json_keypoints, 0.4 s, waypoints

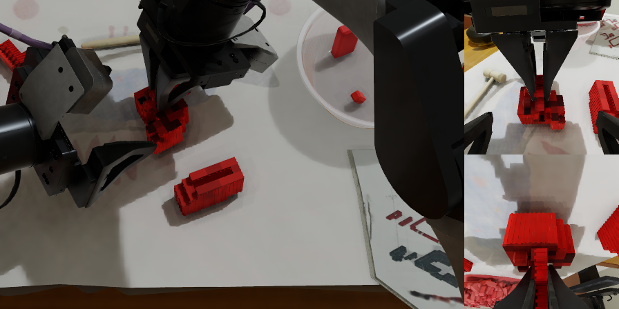R 350 27 67, -25 37 -89, -87 -50 3, 7. L 323 67 82, 45 -81 -38, -87 -49 0, 88. Camera -13 -7 699, 43 -5 -90, -2 -100 4
{"right": {"points": [379.7, -17.8, 174.0, 361.6, 33.9, 66.4, 338.0, 20.5, 67.4]}, "left": {"points": [268.8, 164.2, 128.0, 275.5, 40.9, 82.2, 370.1, 93.7, 82.1]}}

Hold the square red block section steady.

{"right": {"points": [381.7, -21.9, 179.4, 363.0, 28.0, 71.5, 345.7, 17.9, 71.7]}, "left": {"points": [269.9, 163.0, 113.2, 277.7, 39.4, 68.0, 372.3, 94.0, 67.1]}}
